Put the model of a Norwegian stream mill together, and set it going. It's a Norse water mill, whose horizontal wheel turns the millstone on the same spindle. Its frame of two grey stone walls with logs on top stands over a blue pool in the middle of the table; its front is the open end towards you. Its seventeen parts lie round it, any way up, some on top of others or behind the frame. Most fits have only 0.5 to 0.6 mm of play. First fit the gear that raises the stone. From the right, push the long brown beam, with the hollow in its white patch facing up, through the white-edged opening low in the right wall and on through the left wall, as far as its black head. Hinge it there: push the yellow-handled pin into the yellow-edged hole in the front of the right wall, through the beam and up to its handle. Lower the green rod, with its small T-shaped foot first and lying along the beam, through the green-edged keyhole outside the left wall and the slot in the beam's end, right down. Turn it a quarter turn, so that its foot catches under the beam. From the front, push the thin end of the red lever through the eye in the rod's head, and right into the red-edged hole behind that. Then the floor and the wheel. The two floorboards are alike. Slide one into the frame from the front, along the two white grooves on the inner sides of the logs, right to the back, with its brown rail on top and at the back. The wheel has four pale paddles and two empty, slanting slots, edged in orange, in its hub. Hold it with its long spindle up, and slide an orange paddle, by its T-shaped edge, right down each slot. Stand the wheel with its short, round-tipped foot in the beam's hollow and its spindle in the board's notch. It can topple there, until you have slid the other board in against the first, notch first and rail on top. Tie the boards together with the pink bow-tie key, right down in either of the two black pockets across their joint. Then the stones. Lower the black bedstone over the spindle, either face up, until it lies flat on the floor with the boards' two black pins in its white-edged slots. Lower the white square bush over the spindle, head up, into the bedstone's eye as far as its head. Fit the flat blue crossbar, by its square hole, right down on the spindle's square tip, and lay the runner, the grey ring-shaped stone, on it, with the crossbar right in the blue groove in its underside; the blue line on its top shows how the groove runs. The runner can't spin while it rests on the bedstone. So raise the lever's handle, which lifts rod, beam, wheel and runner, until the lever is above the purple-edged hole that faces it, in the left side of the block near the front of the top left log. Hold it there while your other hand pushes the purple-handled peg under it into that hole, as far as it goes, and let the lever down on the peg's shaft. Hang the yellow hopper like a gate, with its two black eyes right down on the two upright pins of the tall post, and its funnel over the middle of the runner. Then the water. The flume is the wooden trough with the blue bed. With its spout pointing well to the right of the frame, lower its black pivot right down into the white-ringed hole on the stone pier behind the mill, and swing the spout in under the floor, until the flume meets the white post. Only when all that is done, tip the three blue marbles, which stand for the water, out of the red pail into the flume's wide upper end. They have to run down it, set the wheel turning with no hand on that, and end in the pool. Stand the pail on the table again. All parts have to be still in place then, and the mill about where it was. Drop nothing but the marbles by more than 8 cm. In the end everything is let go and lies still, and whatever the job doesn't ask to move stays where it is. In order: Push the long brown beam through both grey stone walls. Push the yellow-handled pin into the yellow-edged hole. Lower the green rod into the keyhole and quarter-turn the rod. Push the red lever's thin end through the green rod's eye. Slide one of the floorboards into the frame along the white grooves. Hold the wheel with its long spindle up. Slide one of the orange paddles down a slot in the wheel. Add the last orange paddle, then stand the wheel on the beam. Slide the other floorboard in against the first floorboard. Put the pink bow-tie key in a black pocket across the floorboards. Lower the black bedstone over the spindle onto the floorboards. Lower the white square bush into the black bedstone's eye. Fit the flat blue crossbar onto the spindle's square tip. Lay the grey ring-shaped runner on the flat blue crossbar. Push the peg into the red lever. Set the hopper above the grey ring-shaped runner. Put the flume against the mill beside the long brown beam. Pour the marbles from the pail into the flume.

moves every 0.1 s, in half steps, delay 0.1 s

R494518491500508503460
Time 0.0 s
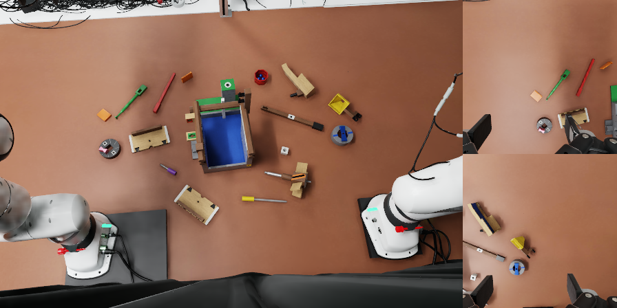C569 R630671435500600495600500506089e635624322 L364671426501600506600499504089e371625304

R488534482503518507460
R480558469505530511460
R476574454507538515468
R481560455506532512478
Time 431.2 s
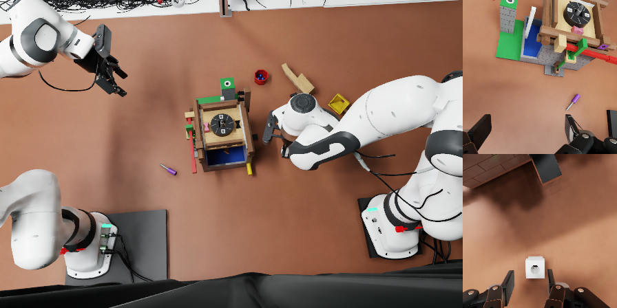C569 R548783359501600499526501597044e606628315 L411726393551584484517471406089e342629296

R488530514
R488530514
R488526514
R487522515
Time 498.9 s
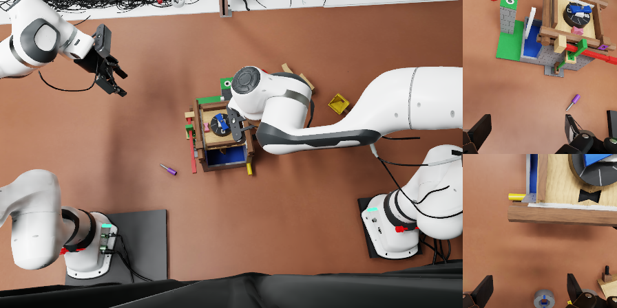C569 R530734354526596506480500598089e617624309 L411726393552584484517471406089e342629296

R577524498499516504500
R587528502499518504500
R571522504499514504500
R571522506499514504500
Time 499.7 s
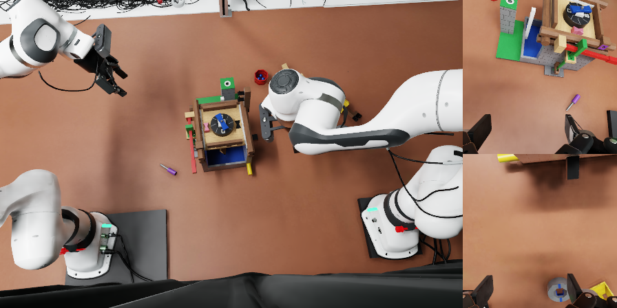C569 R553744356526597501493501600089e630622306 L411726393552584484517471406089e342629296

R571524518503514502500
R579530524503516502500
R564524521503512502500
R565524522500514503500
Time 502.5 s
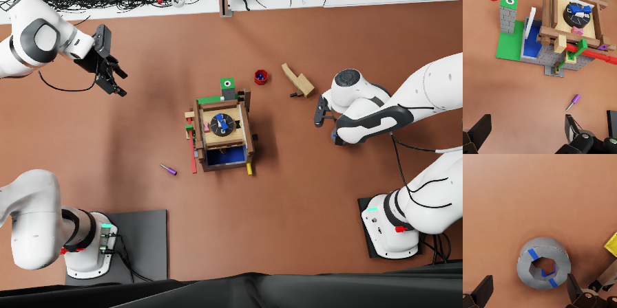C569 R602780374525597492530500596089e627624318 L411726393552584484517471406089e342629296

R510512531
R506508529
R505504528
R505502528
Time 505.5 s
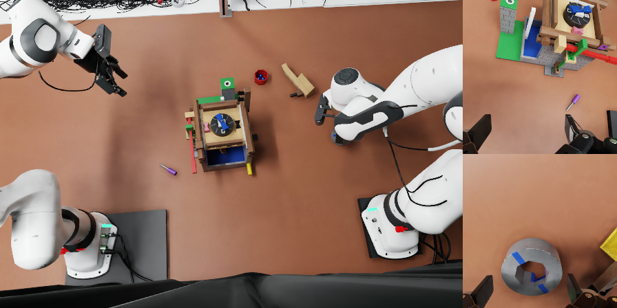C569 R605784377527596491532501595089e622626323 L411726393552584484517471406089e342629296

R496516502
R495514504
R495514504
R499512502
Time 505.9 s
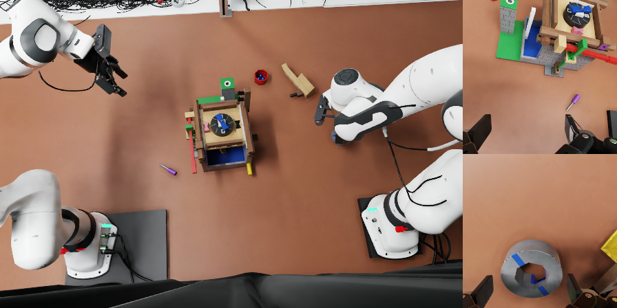C569 R605785378526596491532500595089e621626324 L411726393552584484517471406089e342629296

R502510501
R503506500
hold
hold
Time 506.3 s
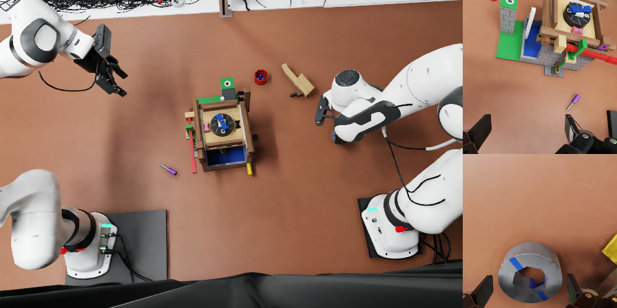C569 R605787378525596491532500595089e620626325 L411726393552584484517471406089e342629296

R497496498
R497496498
R497496498
R498496499
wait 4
R501506498
R504514498
R504514498
R504520498
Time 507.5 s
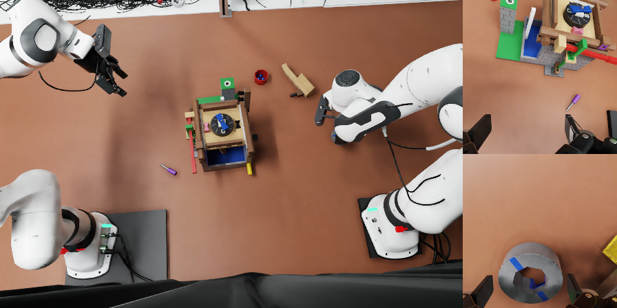C569 R605787378525597491532500595089e620627325 L411726393552584484517471406089e342629296

R506526499
R506526499
R506528499
R504528501
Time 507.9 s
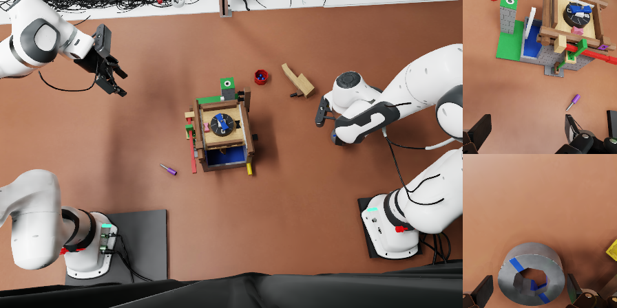C569 R606788377524597491532500595089e620627326 L411726393552584484517471406089e342629296

R504528501
R506528502
R505524503
R503518502
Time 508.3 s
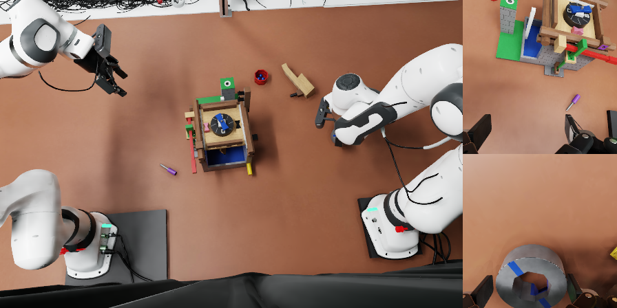C569 R606790377524597491532500595089e618628327 L411726393552584484517471406089e342629296

R502514504
R502512504
R502512504
R502512504
R502510504
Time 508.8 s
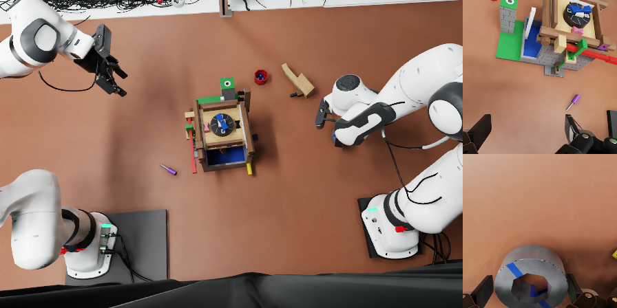C569 R606791377524597491532501595089e617628328 L411726393552584484517471406089e342629296

R500508503
R499504504
R498502506
R498500506
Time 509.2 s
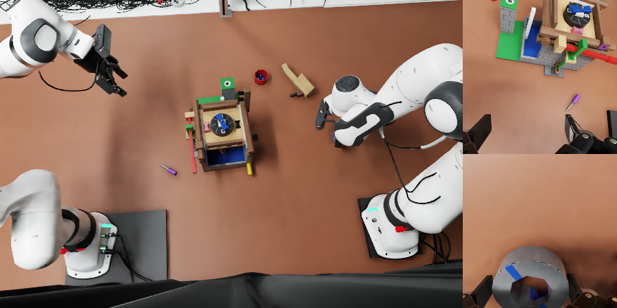C569 R607793377525597491532501595089e616629329 L411726393552584484517471406089e342629296

hold
hold
hold
hold
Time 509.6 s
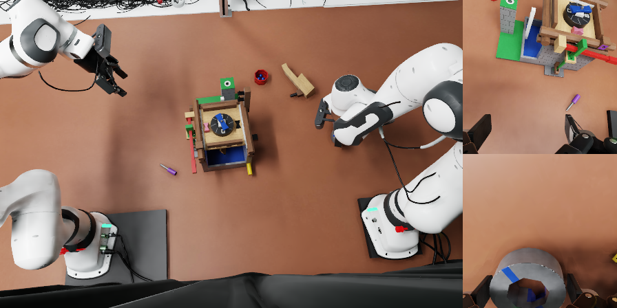C569 R607793378525597491532500595089e616629329 L411726393552584484517471406089e342629296

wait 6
R500498497500500500460
R500498497500500500460
R500498497500500500460
R500498497500500500460
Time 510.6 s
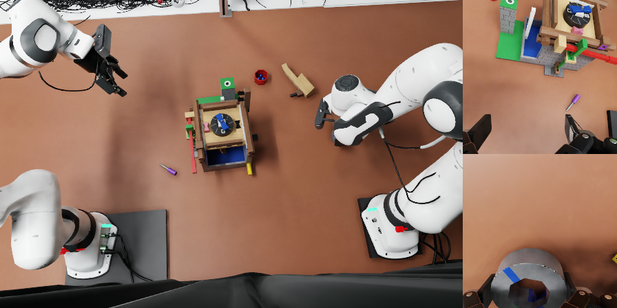C569 R606793378525597491532500595081e616629329 L411726393552584484517471406089e342629296

R500498497500500500460
R500498497500500500460
R500498497
R500498497
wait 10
R501480498
R501462498
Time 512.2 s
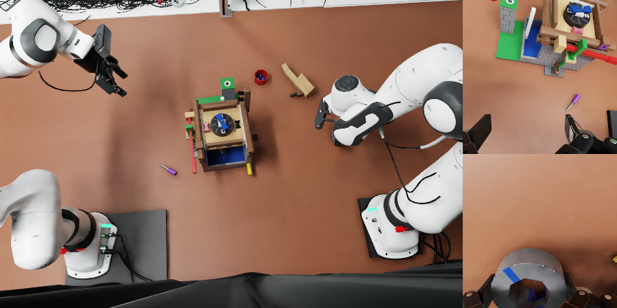C569 R606793377525597491532500595081e616629329 L411726393552584484517471406089e342629296

R502436497500504500490
R502416494502508501490
R490396473503518502490
R476384454505526503490
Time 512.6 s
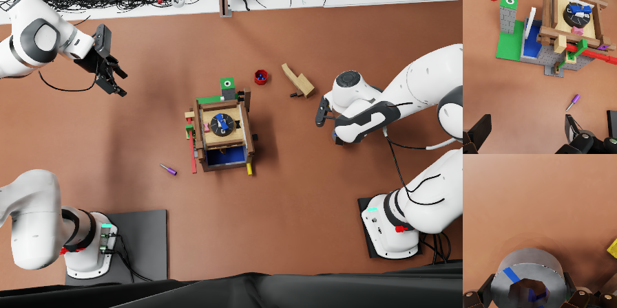C569 R606786376524596490534501594081e622626323 L411726393552584484517471406089e342629296

R451380438505532503490
R428382429507536505490
R405388430507538505490
R394396435505540503490
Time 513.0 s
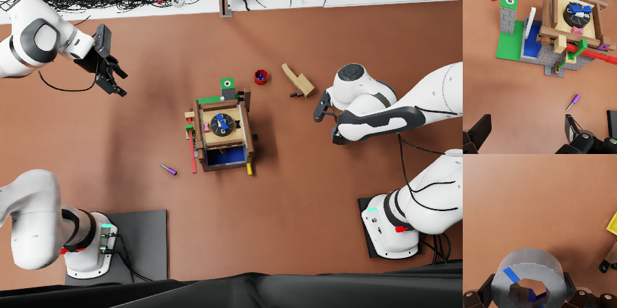C569 R598770368522597488547500588081e635622310 L411726393552584484517471406089e342629296

R386404446503540502490
R381410457503542502490
R388422475502538501490
R398434485500534500490
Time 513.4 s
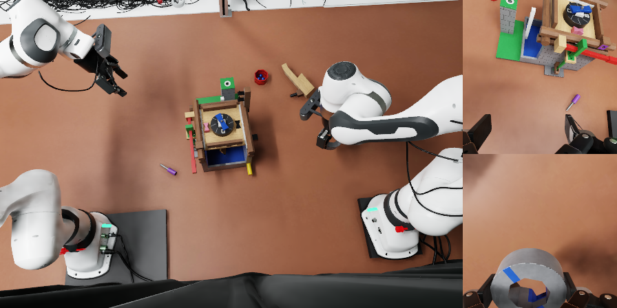C569 R581756358516598487563500578081e643621301 L411726393552584484517471406089e342629296

R408444491500532497490
R432462499500524497490
R431466500498522496490
R424468500498524496490
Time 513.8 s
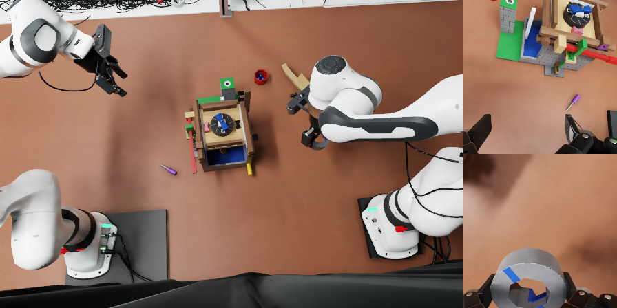C569 R569747355513598486573500569081e642621300 L411726393552584484517471406089e342629296

R411464501498526496490
R426472504498522496490
R421474505496522495490
R418472506496524495490
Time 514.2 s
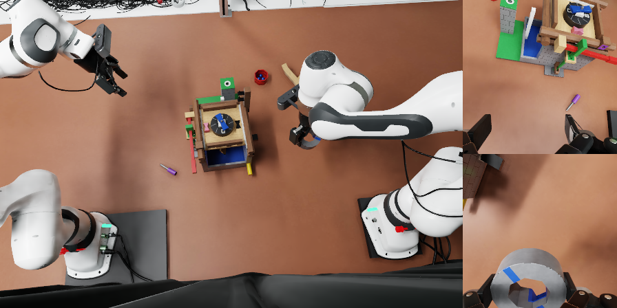C569 R559742354510598485579501561081e639621302 L411726393552584484517471406089e342629296

R406468505496526495490
R422476506496522495490
R418478508496522495490
R414478510496524495490
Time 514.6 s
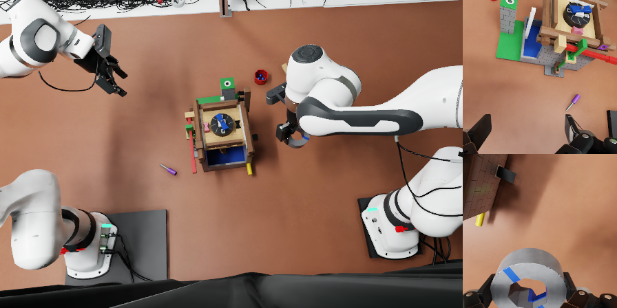C569 R548737353509598483585502553081e634621304 L411726393552584484517471406089e342629296

R403474512496526495490
R419480511496522495490
R415482513496522495490
R411484515496524495490
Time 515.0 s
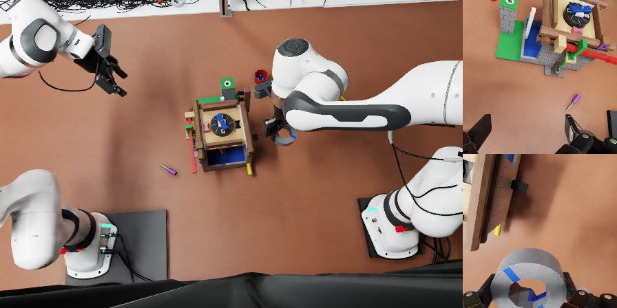C569 R537732352506598482590502544081e628622306 L411726393552584484517471406089e342629296

R400480517495526494490
R417486517495522494490
R413488519495522494490
R408490523495524494490
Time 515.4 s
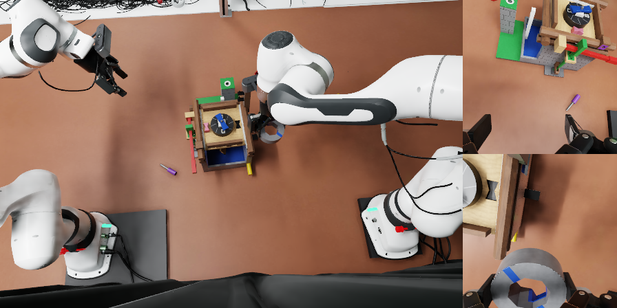C569 R526728353505598481594502535081e622623309 L411726393552584484517471406089e342629296

R397488525495526494490
R413494522496522495490
R410498527496522495490
R406502532495524494490
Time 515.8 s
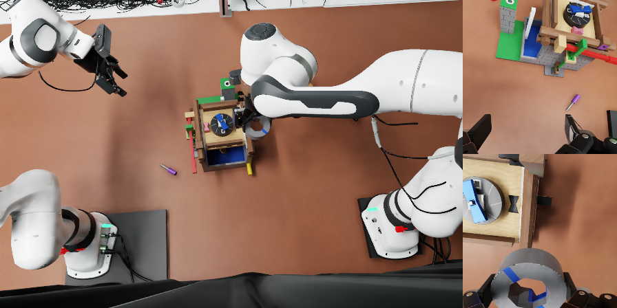C569 R515724355503598480597502525081e615625313 L411726393552584484517471406089e342629296

R399500536493526495490
R415504533495520494490
R415516540495522494490
R411524547495524494490
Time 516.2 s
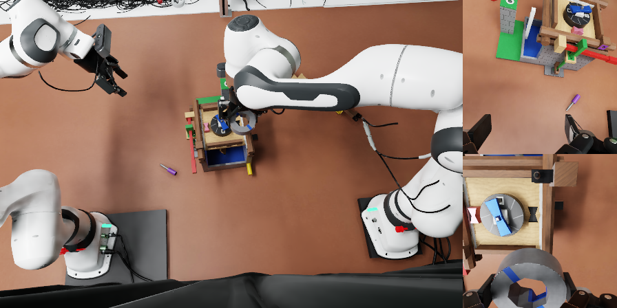C569 R504722358501598479599502516081e607629317 L411726393552584484517471406089e342629296

R407528552493526495490
R418544554493526495490
R435556554492524494490
R451560551493520493490
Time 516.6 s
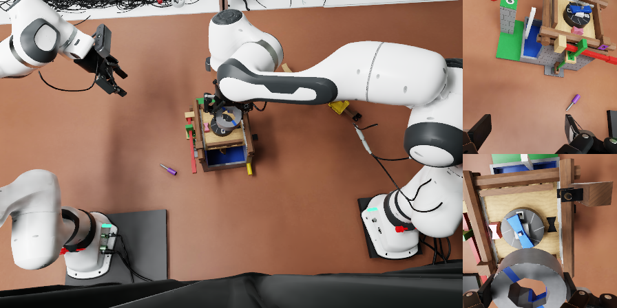C569 R493724362499597477600503505081e598634322 L411726393552584484517471406089e342629296

R467560543495516494490
R477554533496514495490
R484548523498512496490
R486540520497510498490
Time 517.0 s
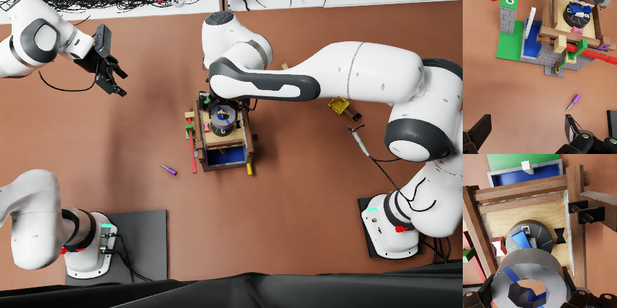C569 R490730366499597476600500499081e593638325 L411726393552584484517471406089e342629296

R486536520498508499490
R485538521500508500490
R485540521500506500490
R485542521500506500490
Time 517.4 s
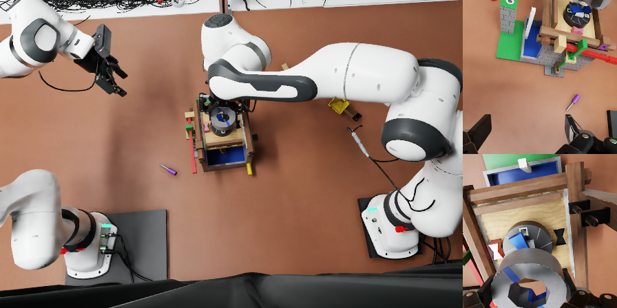C569 R490733366500597475600499499081e592639326 L411726393552584484517471406089e342629296

R487542522500506500490
R485536521500506503490
R485532521500506503490
R488528521500506503490
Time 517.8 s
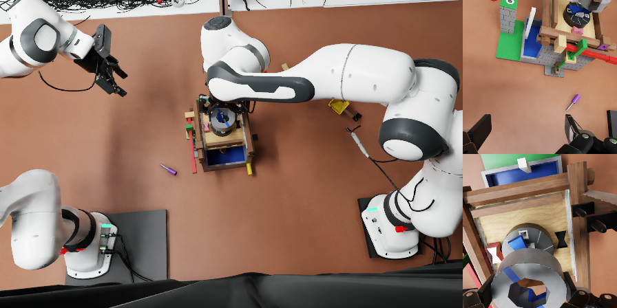C569 R490735366500597475600499498081e591640326 L411726393552584484517471406089e342629296

R489526519
R491526520
R492526519
R493524517
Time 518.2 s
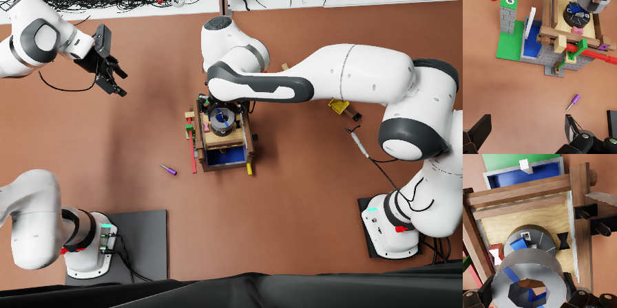C569 R489735367499597475600500497081e591640326 L411726393552584484517471406089e342629296

R495518511
R495508507
R496498502
R496494499
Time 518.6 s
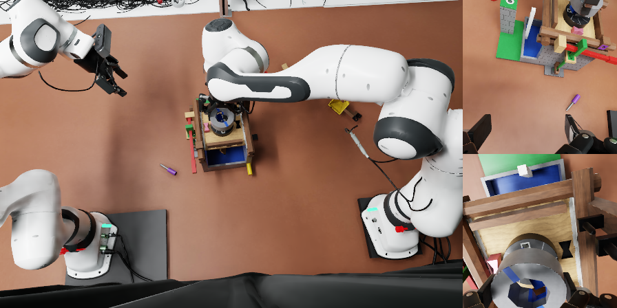C569 R489739368499597475600500496081e590641327 L411726393552584484517471406089e342629296

R497492500
R498496499
hold
R502500497
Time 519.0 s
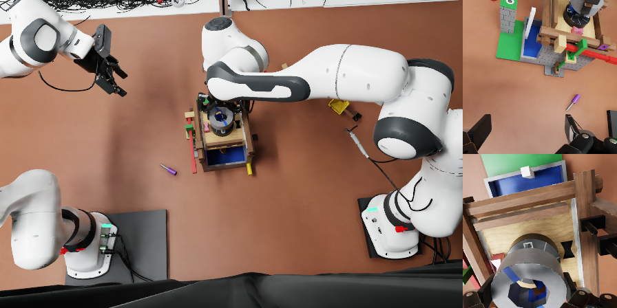C569 R488738369498597475600501496081e590641328 L411726393552584484517471406089e342629296

R502500497
R502500497
R502500497
R502500497
R502502497
R502506497
R504510498
R504512498
R503512500
R503514500
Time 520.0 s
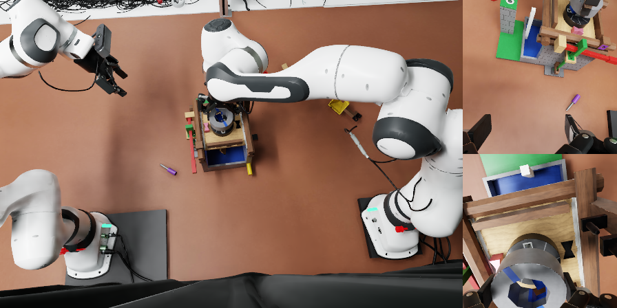C569 R488739368499597475600500496081e589642328 L411726393552584484517471406089e342629296

R503510500
R503506500
R502504501
hold
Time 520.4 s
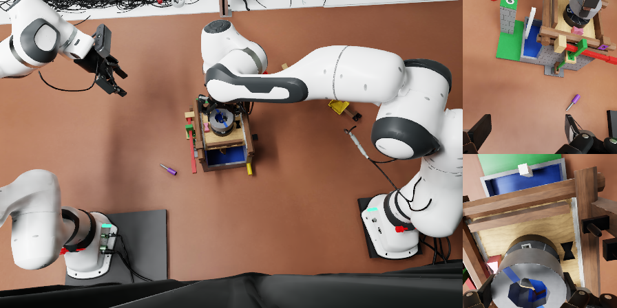C569 R488740368499597474600500496081e589642328 L411726393552584484517471406089e342629296

hold
R502506501
R502508501
R502510501
R502512501
R499514502
R499514502
R498512503
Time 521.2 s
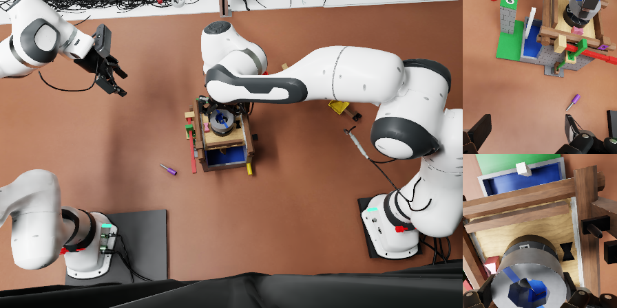C569 R489741368500597474600499496081e589642328 L411726393552584484517471406089e342629296

R498510503
R499506502
R499504502
R499504502
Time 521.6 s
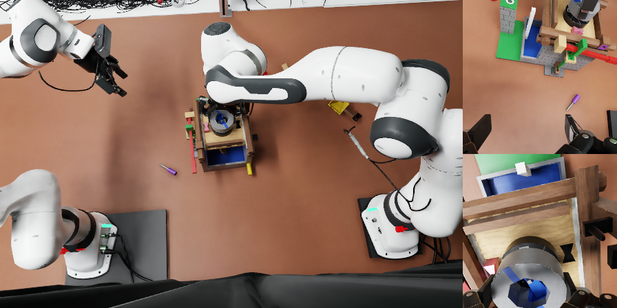C569 R489742368500597474600499495081e588643328 L411726393552584484517471406089e342629296

hold
hold
hold
hold
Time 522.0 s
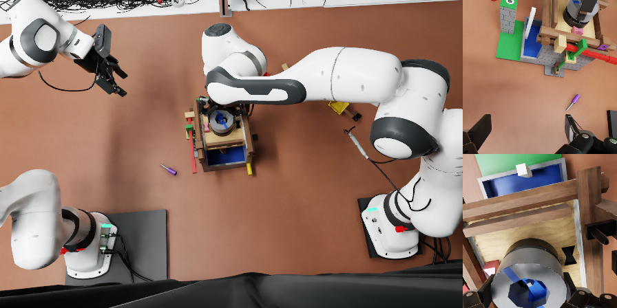C569 R488743369499597475600500495081e588643328 L411726393552584484517471406089e342629296

R501496498
R501496498
R501496498
R503496500
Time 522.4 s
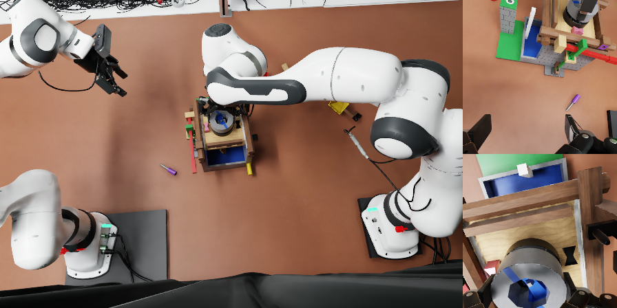C569 R488743368499597475600500495081e588643328 L411726393552584484517471406089e342629296

hold
hold
R501504498
R500508500
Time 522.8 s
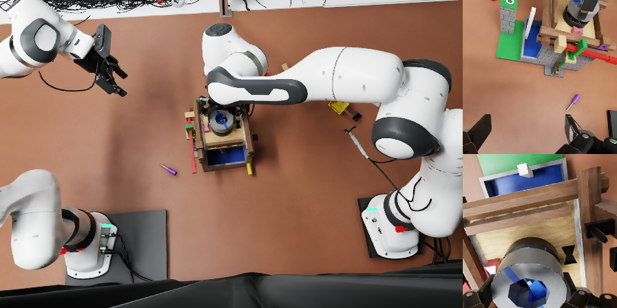C569 R488743368499597475600500496081e589642328 L411726393552584484517471406089e342629296

R500512500
R499514502
R499516502
R499516502
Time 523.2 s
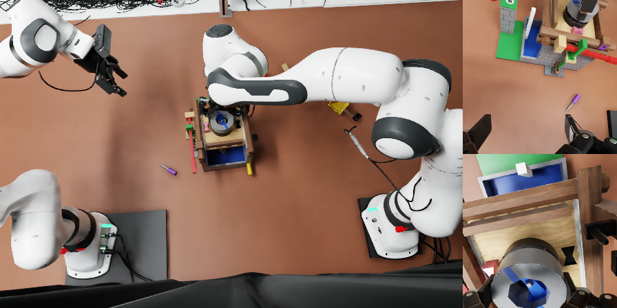C569 R489744368498597475600500496081e589642328 L411726393552584484517471406089e342629296

R499514502
R497512500
R496510502
R496508502
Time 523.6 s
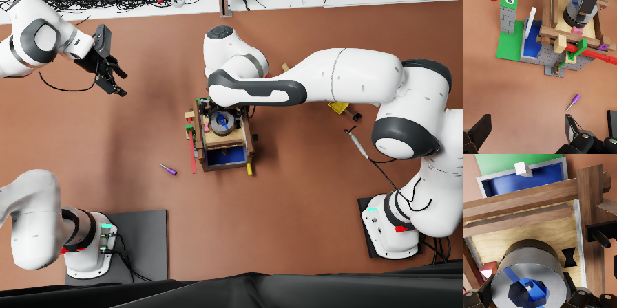C569 R489745368498597475600501496081e589642328 L411726393552584484517471406089e342629296

R496508502
R496508502
R496506502
R496504502
R496504502
R496504502
R496504502
R496504502
R498504503
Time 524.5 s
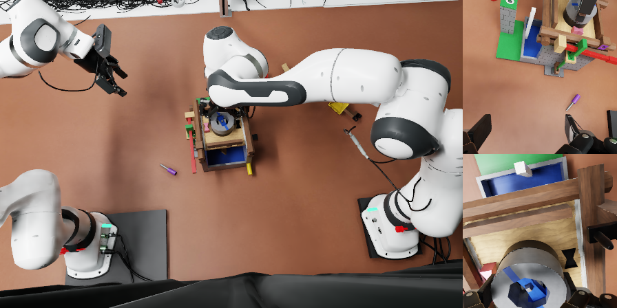C569 R489745368498597475600501496081e589642328 L411726393552584484517471406089e342629296

R499504502
hold
hold
hold
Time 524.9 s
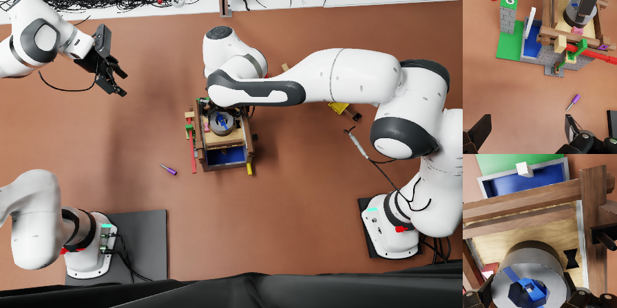C569 R488745368498597475600501496081e588643328 L411726393552584484517471406089e342629296

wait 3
R500502500 L506510487494488505460
R500500500 L513520475488476511460
R501500498500500500514 L522530459482466515460
R501500498500500500508 L523536450480460518460
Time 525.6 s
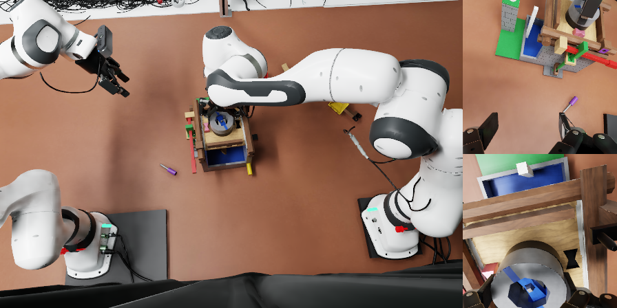C569 R488745368498597475600501496081e588643328 L412727391551585483524468408071e343629295

R502482504500500500508 L522540447480456518468
R501462508 L521540446482454519477
R501432516 L520540448482454519487
R507410517 L520540448482452519500
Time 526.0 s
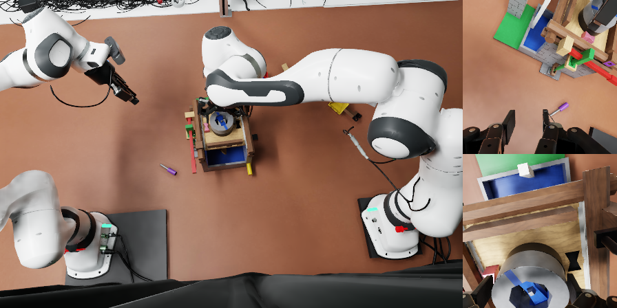C569 R487745369498597475600501496089e588643329 L417732384546587484545461420035e345627291

R515396520502502504500 L519538449485454518500
R524386522504504508500 L517536451486456517500
R528398515504506508500 L510528461491466513500
R555408509503506510500 L508524464492468511500
